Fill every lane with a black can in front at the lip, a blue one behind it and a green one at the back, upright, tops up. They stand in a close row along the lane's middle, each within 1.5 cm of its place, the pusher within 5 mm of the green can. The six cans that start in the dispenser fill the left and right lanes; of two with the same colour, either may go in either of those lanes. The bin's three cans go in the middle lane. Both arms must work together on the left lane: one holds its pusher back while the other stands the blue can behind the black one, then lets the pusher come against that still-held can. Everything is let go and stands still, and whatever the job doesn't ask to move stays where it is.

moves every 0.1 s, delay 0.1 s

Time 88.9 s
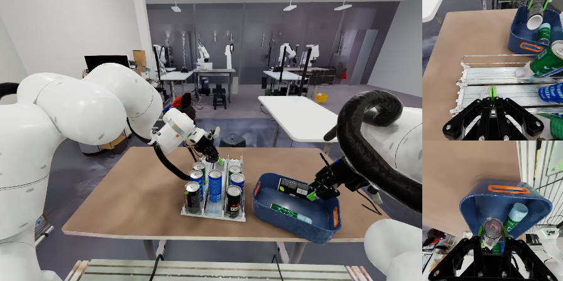C528 R590617362456587522456500410053e559531248 L516627421570571490486500401001e434525328

R500492499
R500495500
hold
hold
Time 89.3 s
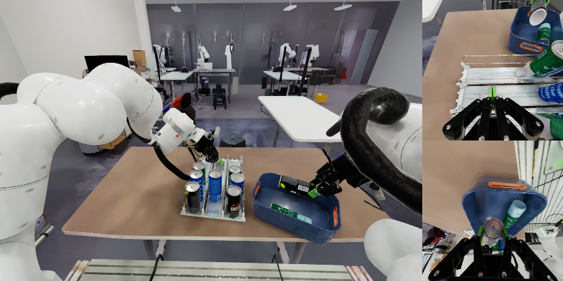C528 R590613362456587522456500410053e558532247 L516627421570571490486500401001e434525328

R500498500
hold
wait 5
R495496500502498497490
R491492500503495494490
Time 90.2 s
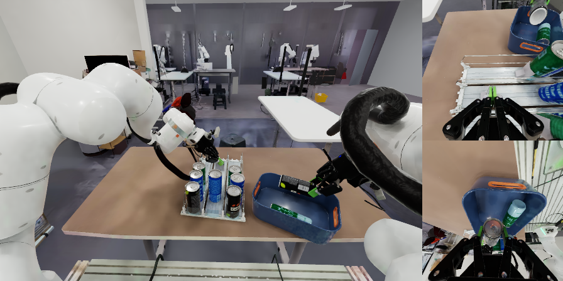C528 R590612362456587522456501410053e558534246 L516627421570571490486500401001e434525328

R482486499505492490490
R479484499506490489490
R478482499506489488490
R478482499506489487490
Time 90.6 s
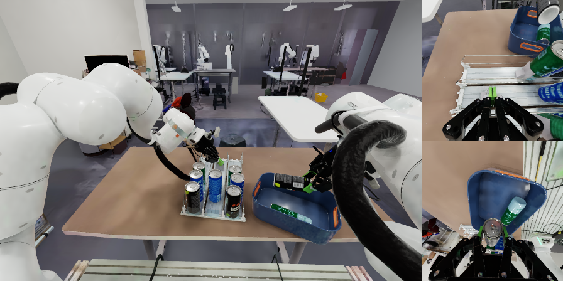C528 R583606362466591524469514406053e557542237 L516627421570571490486500401001e434525328

R478482501507489487490
R477482500507488487490
R478483499507488487490
R479481501507489487490
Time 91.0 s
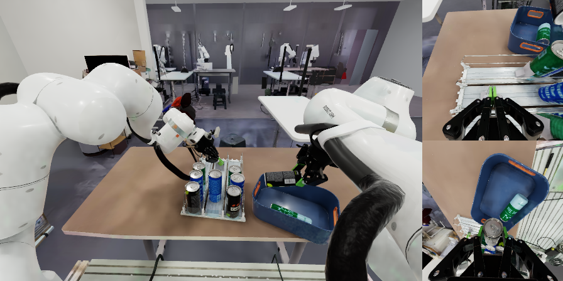C528 R573598361479594529491527404053e557552228 L516627421570571490486500401001e434525328

R479481501507489487490
R478482501507488487490
R478481501507488487490
R478481501507489487490
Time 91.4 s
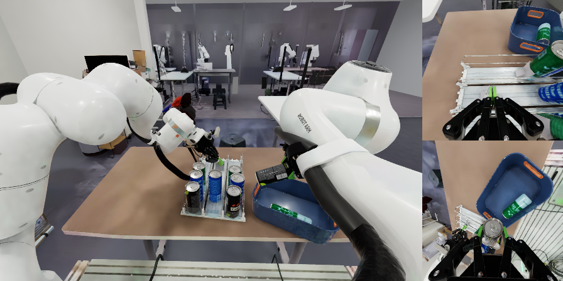C528 R564590361492593536514536408053e559558223 L516627421570571490486500401001e434525328

R478482501507489487490
R478482502507488487490e512499491
R477484502507488488490e515496491
R475485501507488488490
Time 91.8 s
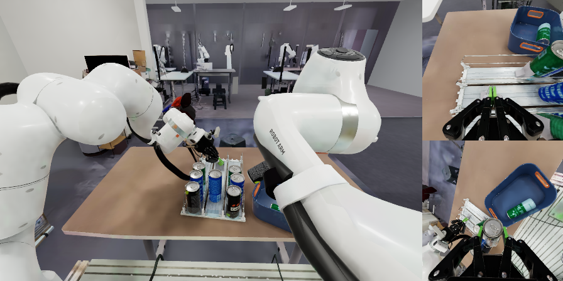C528 R555582361503590544537540416053e561562220 L516627421570571490486500401001e434525328

R475488501507488487490
R475489503508488487490
R474492503508488487490e509500494
R473493501507488487490e513495494
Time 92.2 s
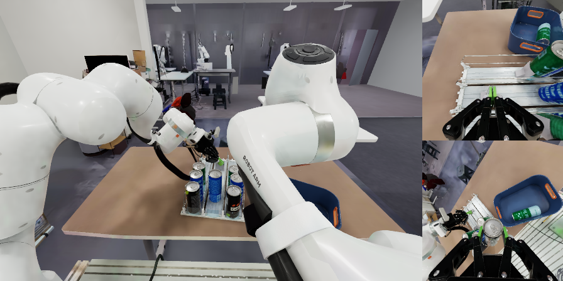C528 R544576362511583555559539429053e564564217 L516627421570571490486500401001e434525328

R470496500507488488490
R470497501507488488490
R471499504508488487490
R470500502508488487490e504499498
